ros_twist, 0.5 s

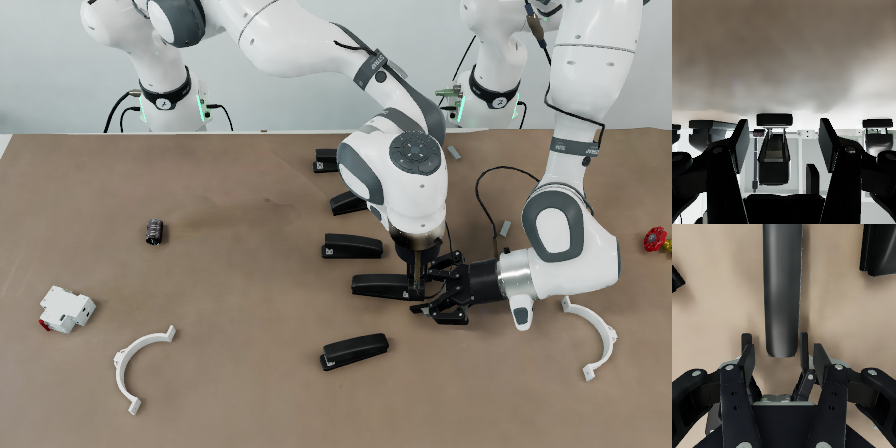R 573 141 48, 2 13 -99, -99 14 0, 58. L 582 141 17, -10 -85 -52, 99 -12 0, 58. Camera 1038 -34 891, -58 3 -81, 3 100 2

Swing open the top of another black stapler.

right_twist: {linear: {x: 0.060, y: -0.105, z: 0.072}, angular: {x: 0.27, y: 0.06, z: 0.15}}
right_gripper: {position: 0.058}
left_twist: {linear: {x: 0.020, y: 0.059, z: 0.116}, angular: {x: 0.05, y: 0.02, z: 0.01}}
left_gripper: {position: 0.058}
